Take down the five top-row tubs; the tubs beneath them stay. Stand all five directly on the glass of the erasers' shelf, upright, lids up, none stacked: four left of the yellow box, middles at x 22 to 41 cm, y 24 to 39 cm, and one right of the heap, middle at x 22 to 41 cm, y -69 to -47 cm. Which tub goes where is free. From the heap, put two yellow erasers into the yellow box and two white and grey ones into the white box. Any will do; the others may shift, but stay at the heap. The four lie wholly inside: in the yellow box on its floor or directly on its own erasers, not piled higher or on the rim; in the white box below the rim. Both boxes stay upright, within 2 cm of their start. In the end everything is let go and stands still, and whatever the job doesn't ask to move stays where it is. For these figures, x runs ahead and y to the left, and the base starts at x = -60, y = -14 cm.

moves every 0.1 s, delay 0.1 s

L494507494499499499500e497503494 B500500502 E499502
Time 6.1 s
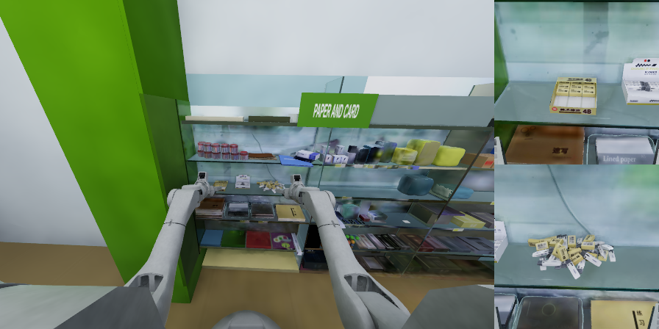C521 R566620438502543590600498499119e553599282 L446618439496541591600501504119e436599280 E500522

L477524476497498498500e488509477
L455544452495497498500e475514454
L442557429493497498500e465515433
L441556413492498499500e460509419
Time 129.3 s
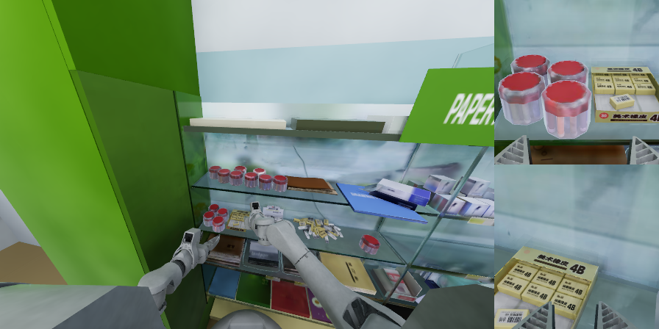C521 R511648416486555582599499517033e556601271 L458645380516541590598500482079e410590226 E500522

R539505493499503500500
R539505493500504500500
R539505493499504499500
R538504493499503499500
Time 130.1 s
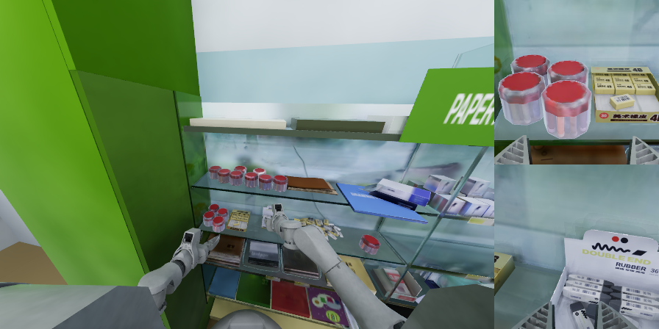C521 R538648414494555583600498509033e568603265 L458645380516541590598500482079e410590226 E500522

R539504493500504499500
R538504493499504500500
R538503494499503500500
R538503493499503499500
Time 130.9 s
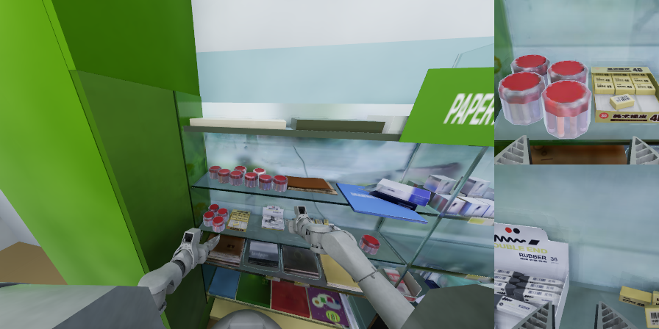C521 R568648411502555584600497500033e579602258 L458645380516541590598500482079e410590226 E500522

R538503493499503499500
R538503493499504499500
R539503493500504499500e507499493
R538503494500503500500
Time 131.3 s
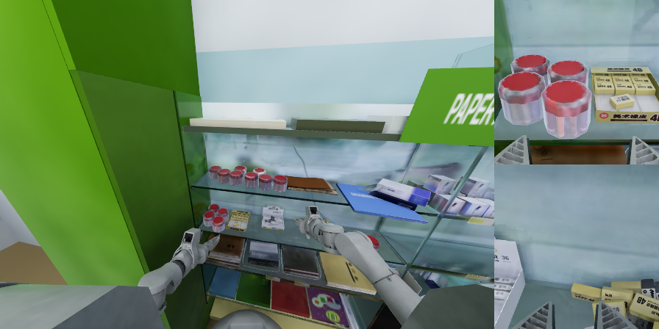C521 R582647409506555584600496495033e584601256 L458645380516541590598500482079e410590226 E500522

R540504493499503499500
R541503493499504498500
R524504495
R521504495
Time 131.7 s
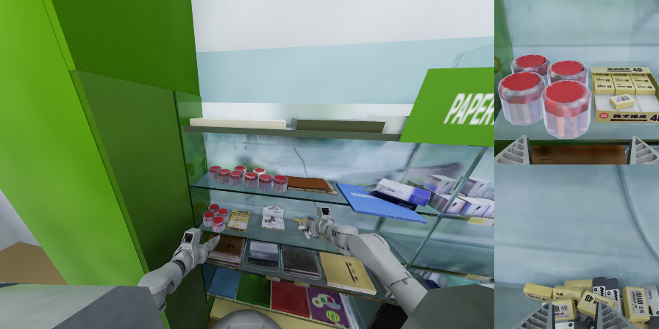C521 R596647408510554583599495491033e587600255 L458645380516541590598500482079e410590226 E500522

R524503496500502500500
R527503495
R515504496
R514503496499502500500
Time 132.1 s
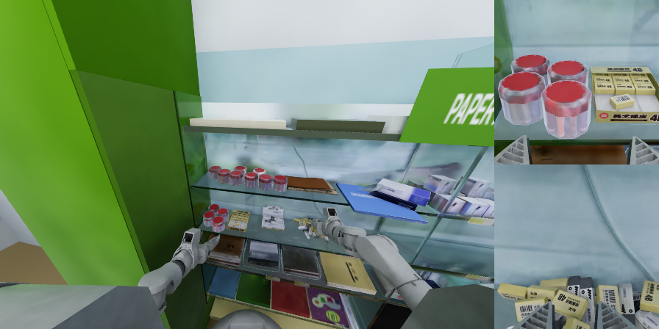C521 R603647407512554583599495489033e589599254 L458645380516541590598500482079e410590226 E500522

R514502496
R515503496
R512504496
R511503496
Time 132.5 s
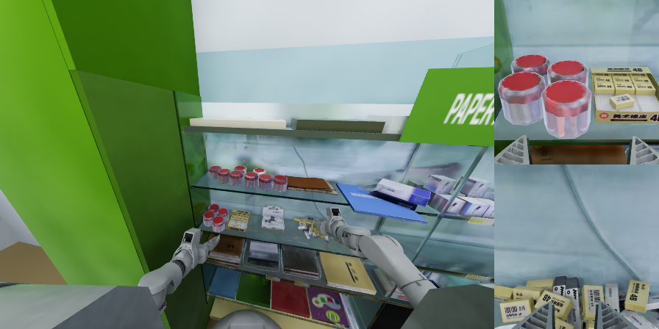C521 R607647407513554583599495488033e590599254 L458645380516541590598500482079e410590226 E500522

R510503497500501500500
R510503497
R510503497499502500500
R510502497
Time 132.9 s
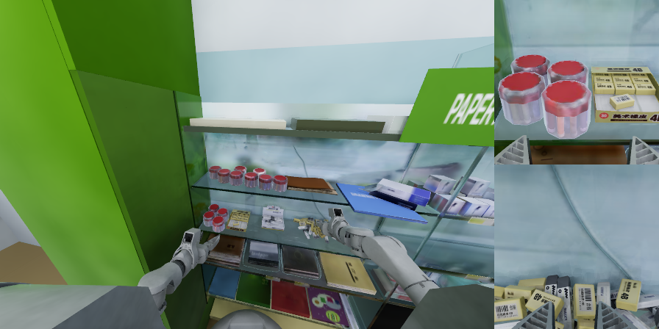C521 R610647406513554583599495488033e591599254 L458645380516541590598500482079e410590226 E500522

R507502497
R504501499
R503502499
R503501499
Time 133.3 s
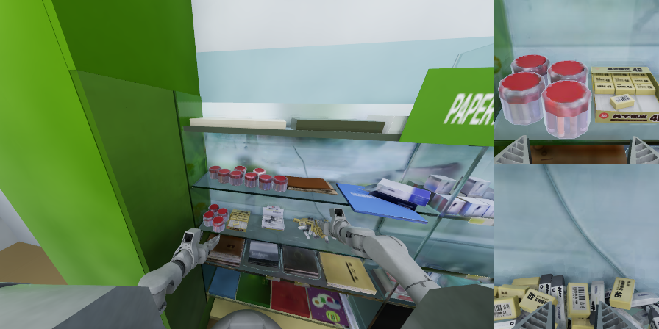C521 R611647406514555583599495487033e591599254 L458645380516541590598500482079e410590226 E500522

R503501499
R503500499
hold
hold
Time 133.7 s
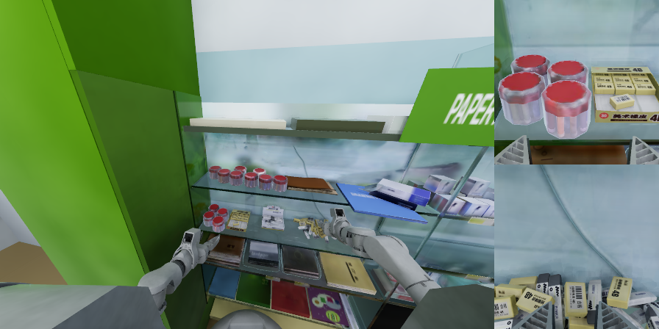C521 R612647406514555582599495486033e591598254 L458645380516541590598500482079e410590226 E500522

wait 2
R501508508
R503515515
R503517523499499499500
R504516526
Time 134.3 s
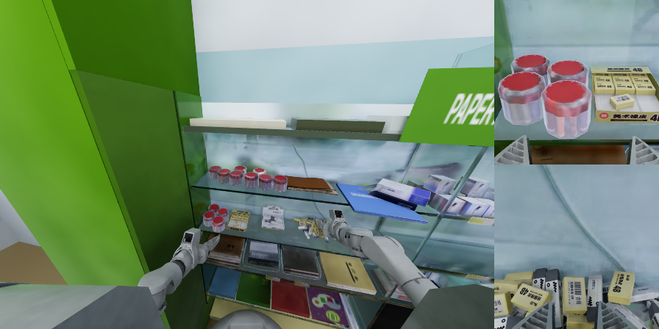C521 R612652408514556582599495486033e591598257 L458645380516541590598500482079e410590226 E500522

R504512523
R504510519
R501506513
R500502509
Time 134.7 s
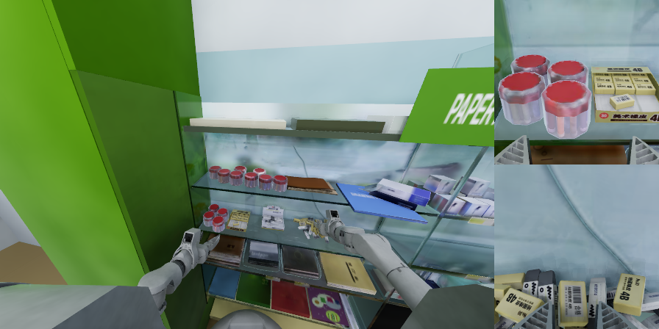C521 R614658415514556581599495486033e589598264 L458645380516541590598500482079e410590226 E500522

R500501505500500500495
R500501504500500500495
R499499502500500500492
R499499501500500500492
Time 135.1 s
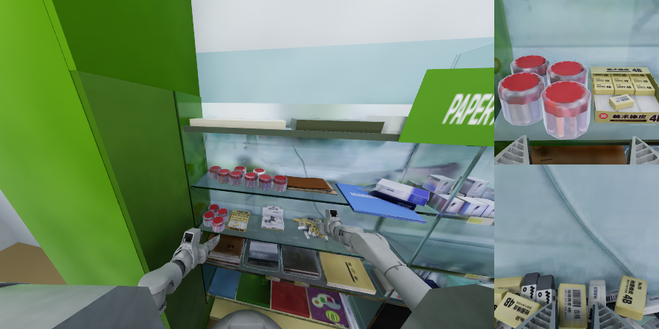C521 R614658417514556582599495486025e589598266 L458645380516541590598500482079e410590226 E500522

R499500501500500499492
R501502500500500499492
R500502500500500500492
R500502500500500500492
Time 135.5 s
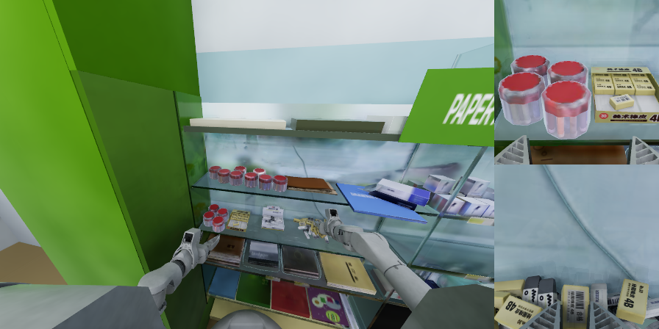C521 R614658417514556582599495486020e589598266 L458645380516541590598500482079e410590226 E500522

R500502500500500500495
R500501500500500500495
R499496497500500499506
R499489495
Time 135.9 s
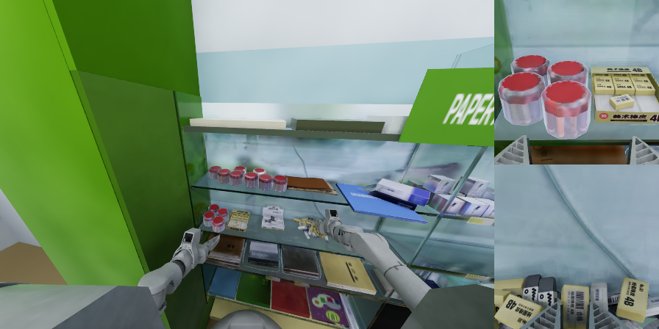C521 R614658416514556582599495486019e589598265 L458645380516541590598500482079e410590226 E500522

R500482491501500500500
R499477488
R499487491
R499497496
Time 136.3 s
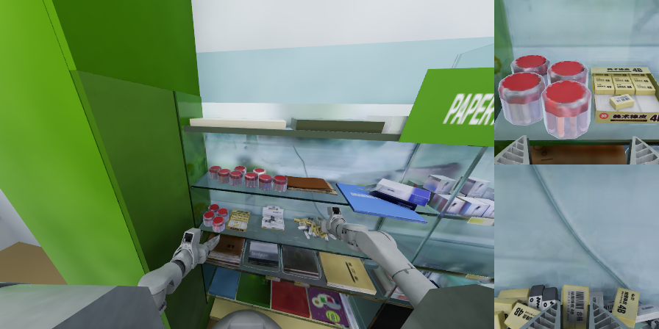C521 R613650413514555583599495486019e590598261 L458645380516541590598500482079e410590226 E500522

hold
hold
hold
R490500501
R480501501
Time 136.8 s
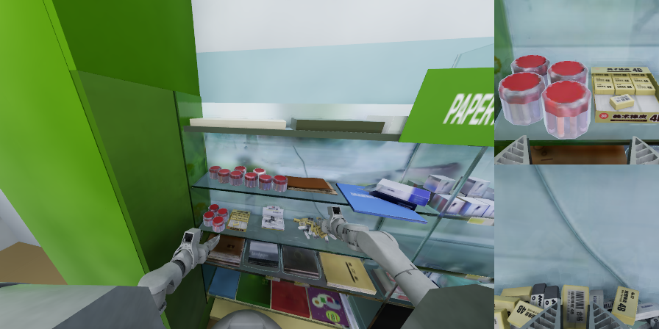C521 R613650413515555582599495486019e590598260 L458645380516541590598500482079e410590226 E500522

R466502502500501500500
R461501503
R459499504
R461498505500501500500
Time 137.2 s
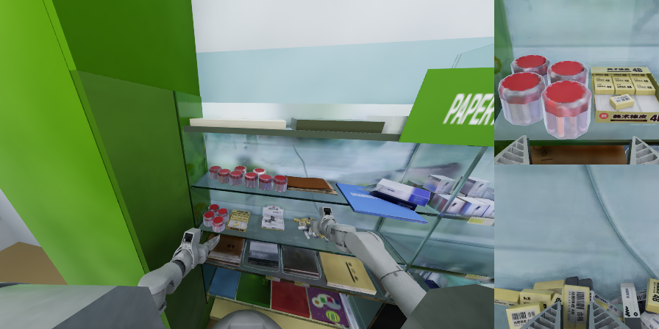C521 R601651412516555582599495485019e584600260 L458645380516541590598500482079e410590226 E500522

R461498505
R460497505500501500500
R461497505500502499500
R460497505
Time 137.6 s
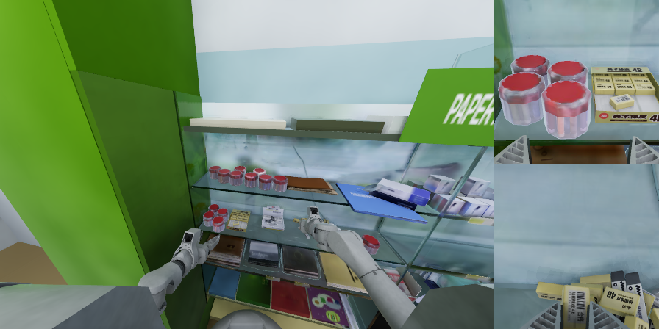C521 R587652412518556581598494482019e576602261 L458645380516541590598500482079e410590226 E500522

R460497505
R461497505501501500500
R461497505
R461497506500502500500
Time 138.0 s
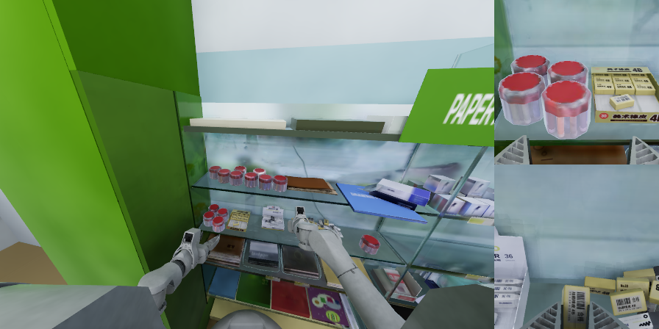C521 R572652412519556580598494481019e567603263 L458645380516541590598500482079e410590226 E500522

R462496506
R460496506
R462497505500501500500
R462497505501502500500e467495507
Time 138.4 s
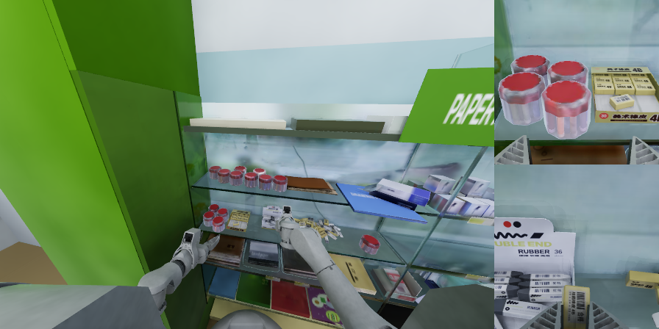C521 R557652413521557579598493479019e557603265 L458645380516541590598500482079e410590226 E500522

R460496505e465493506
R457498504500501500500
R459497505
R460496506501502500500
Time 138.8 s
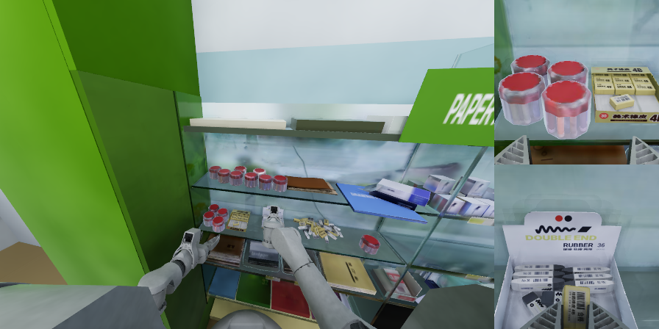C521 R543653413523557579597493477019e545600266 L458645380516541590598500482079e410590226 E500522

R461495506
R460495505500501500500
R461495506e471485510
R460495506501501500500e471483510
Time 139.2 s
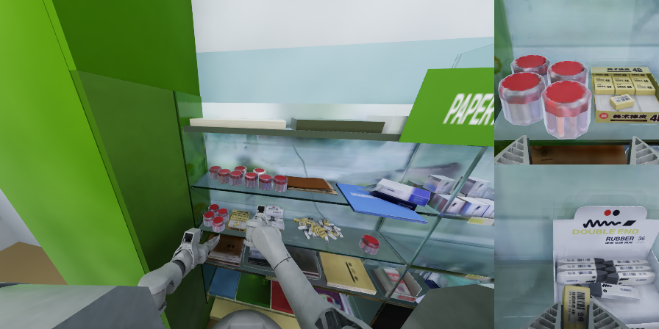C521 R529653413525557578596492474018e535596269 L458645380516541590598500482079e410590226 E500522

R457496505501502501500
R459495505
R459493506501501500500
R460494506
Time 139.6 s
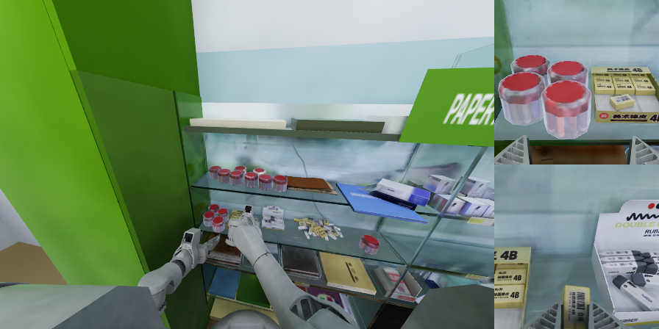C521 R514654413527558577596493472018e525590273 L458645380516541590598500482079e410590226 E500522

R458493507501501500500
R462493507
R474491507
R482498507498500501500
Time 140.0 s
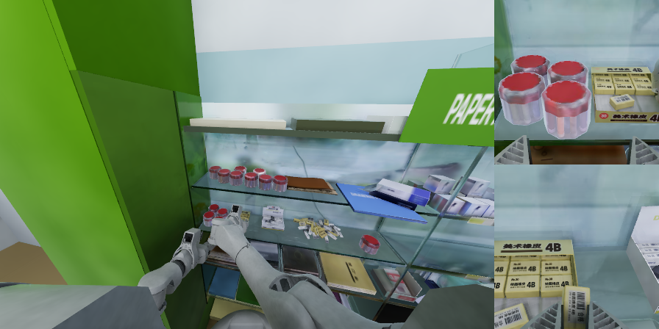C521 R500654413528558576595492471018e518582279 L458645380516541590598500482079e410590226 E500522

R484505505495501502500
R489500508497501501500
R497499509497500500500
R499503507496500501500
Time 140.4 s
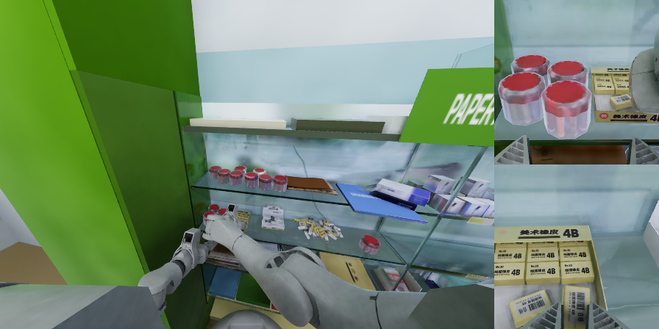C521 R495658413528564572595493470018e517576286 L458645380516541590598500482079e410590226 E500522

R499505506496499502500
R498502506497499502500
R500503504
R499503504499500500500
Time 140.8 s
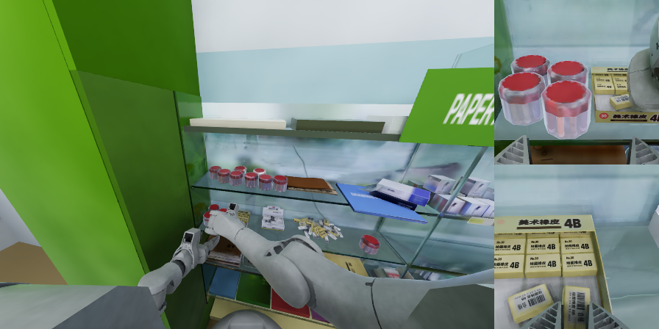C521 R495660414526568568595493471018e517573290 L458645380516541590598500482079e410590226 E500522

R498504503
R499500507500500500500
R498500505
R499498505500499500514
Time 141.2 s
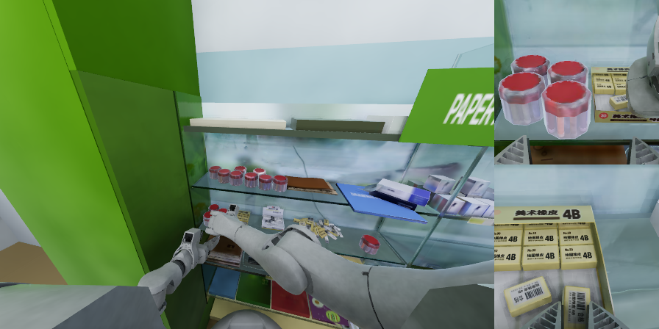C521 R495663414526570567595493470018e517571293 L458645380516541590598500482079e410590226 E500522

R499499503501499500513
R499499503501500500509
hold
R498497503
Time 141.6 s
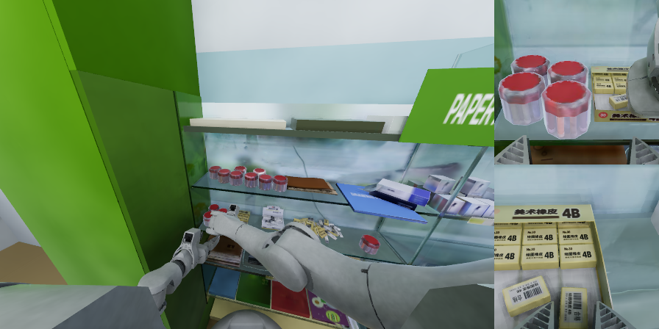C521 R495663414526570567595493470030e517570293 L458645380516541590598500482079e410590226 E500522

R498497503
R498498502
hold
hold
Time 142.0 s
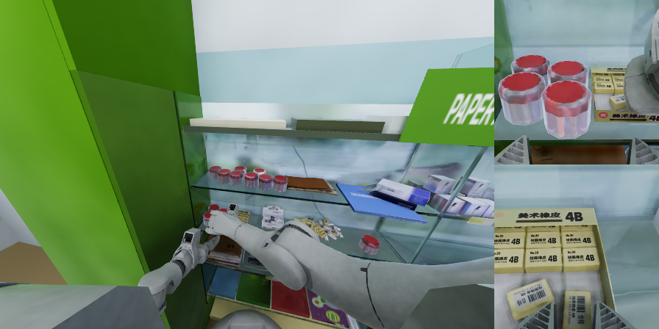C521 R494663415526569567595493471030e517570294 L458645380516541590598500482079e410590226 E500522

R499499502
hold
hold
hold
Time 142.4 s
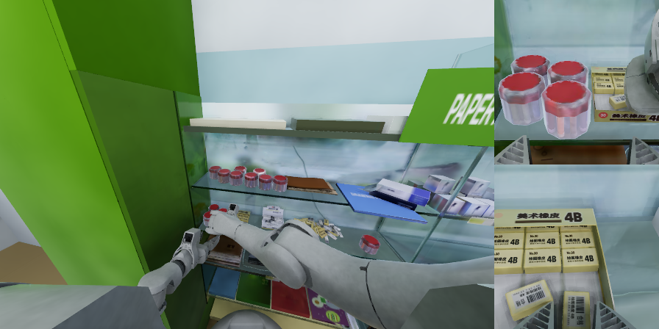C521 R495663415526569567595493471030e517570293 L458645380516541590598500482079e410590226 E500522

hold
R499491498503500499500e510521490
R498482496507500497500e506527477
R500478485510499496500
R495477472509499496500
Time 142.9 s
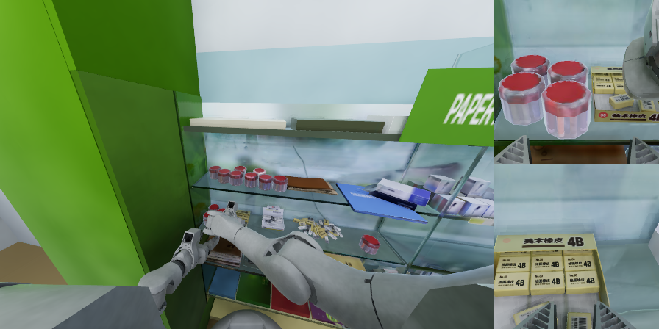C521 R494652416528560575595493471030e519577286 L458645380516541590598500482079e410590226 E500522

R502486467504495499500
R512495470500493501500
R520496476500490501500
R515502484499494500500e523522478 Le500500501
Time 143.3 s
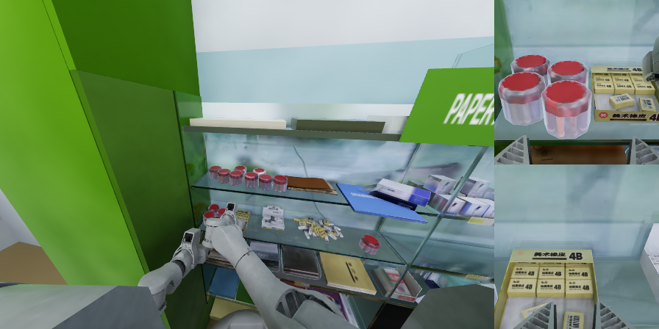C521 R495644407519556581598496480030e524589270 L458645380516541590598500482079e410590226 E500522

R516502485499494500500
R509500490499495501500
R513500488499494501500
R512499487499493501500
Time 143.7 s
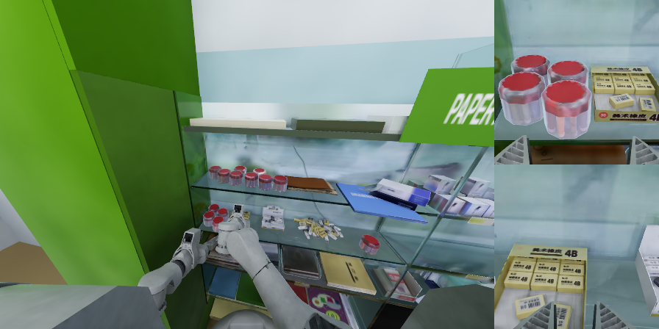C521 R498643403511556582599498488030e532596263 L458645380516541590598500482079e410590226 E500522

R517499487499494500500
R512502491499497500500e503504485
R510502493499497500500e498501486
R507502491499497501500
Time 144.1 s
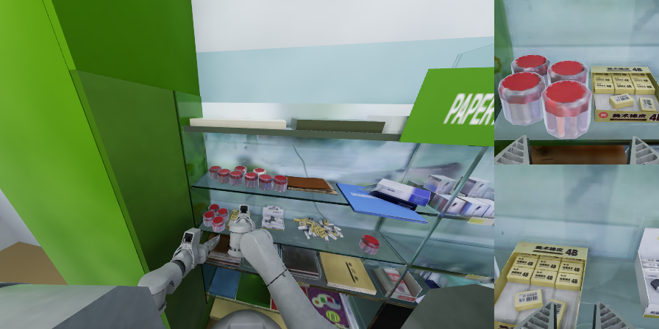C521 R501641400505557582600498495030e537599259 L458645380516541590598500482079e410590226 E500522

R510501493499497500500
R511502494
R509502494499498500500
R508502494499497500500
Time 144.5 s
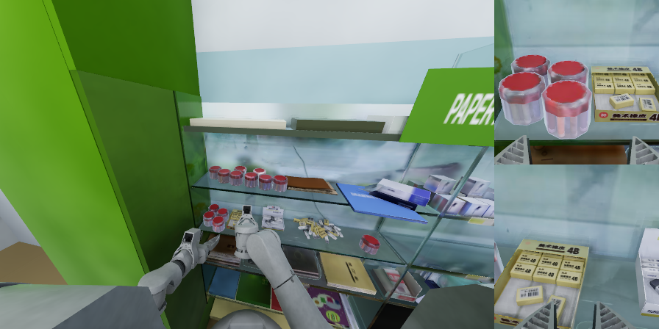C521 R503640398501557582600499499030e538600256 L458645380516541590598501482079e410590226 E500522

R510502494499497500500e504502492
R508503495e500501493
R506504496
R504503498
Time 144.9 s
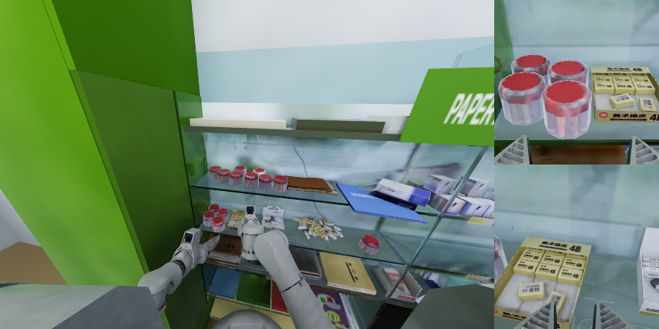C521 R504640397498557582600500503030e540601254 L458645380516541590598500482079e410590226 E500522

R504503499
R505503499
R505502500
R503501500
hold
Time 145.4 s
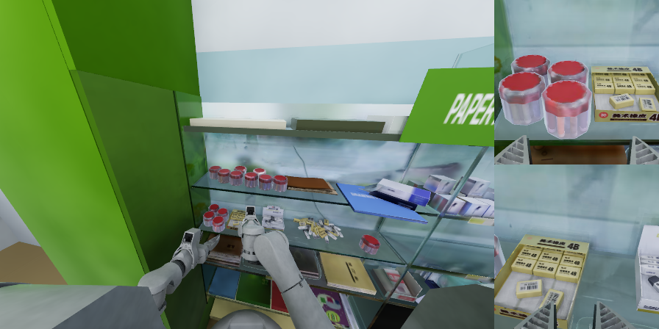C521 R505640396498557582600500502030e540601254 L458645380516541590598500482079e410590226 E500522

hold
hold
hold
hold
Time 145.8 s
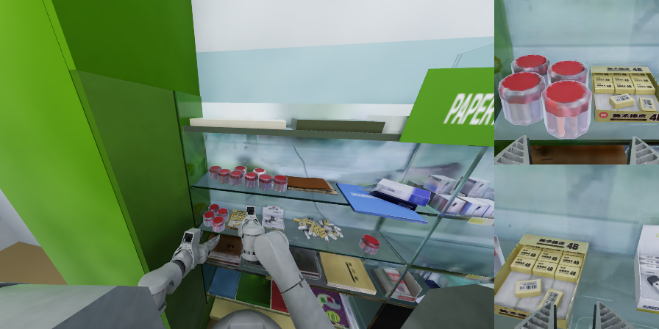C521 R505640396498557582600500502030e540601254 L458645380516541590598500482079e410590226 E500522

hold
hold
hold
hold
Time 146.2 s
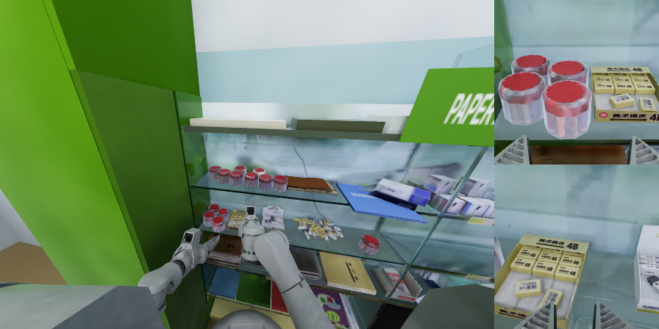C521 R505640396498557582600500502030e540601254 L458645380516541590598500482079e410590226 E500522

hold
hold
hold
hold
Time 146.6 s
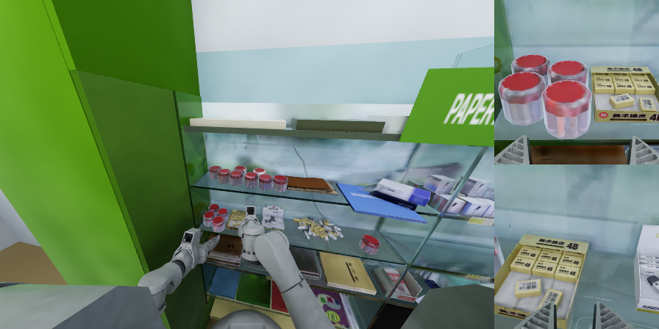C521 R505640396498557582600500502030e540601254 L458645380516541590598500482079e410590226 E500522

done
